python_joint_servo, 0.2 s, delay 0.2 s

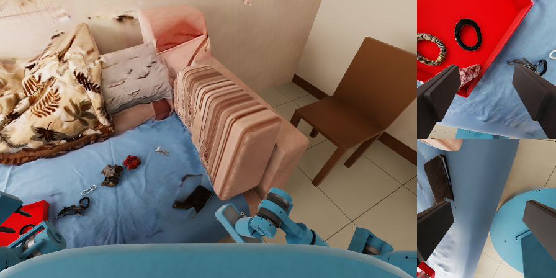R joints -76 87 38 -114 5 100 102, 310 -79 120, 32 18 -93, -68 -64 -36, 72. L joints -107 -82 47 -97 -4 112 -16, 335 688 101, 15 -8 -99, 84 -51 17, 56. Torso joints 115. Base. Camera 60 -1 859, 68 -1 -74, -1 -100 1
right.servo_j([-1.332, 1.514, 0.672, -1.993, 0.079, 1.749, 1.774])
right.gripper.move(0.072)
left.servo_j([-1.865, -1.428, 0.812, -1.694, -0.062, 1.948, -0.288])
left.gripper.move(0.056)
torso.move(0.115)
base.move(0.000, 0.000, 0.000)

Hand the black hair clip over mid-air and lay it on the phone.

left.servo_j([-2.026, -1.519, 0.616, -1.503, -0.065, 1.873, -0.639])
base.move(0.000, 0.000, -0.001)
